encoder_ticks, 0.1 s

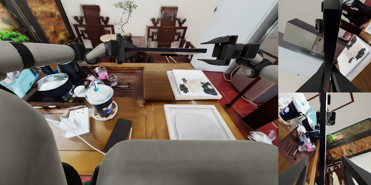R joints -36 74 -35 -95 50 -78 -62, 442 -185 271, 0 100 -2, 41 1 91, 54. L joints -73 59 -74 -91 14 -68 -12, 442 50 272, -1 -100 -3, -42 3 -90, 10. Torso joints 469. Base. Camera 64 60 432, 69 0 -72, 0 -100 0
1637,2890,1653,963,2616,1160,1341,54,1214,2719,1200,1012,2213,1277,1908,10,469,0,0,2048

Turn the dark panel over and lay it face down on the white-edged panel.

1656,2901,1671,945,2644,1159,1334,55,1208,2722,1195,1008,2229,1272,1902,0,469,0,0,2048
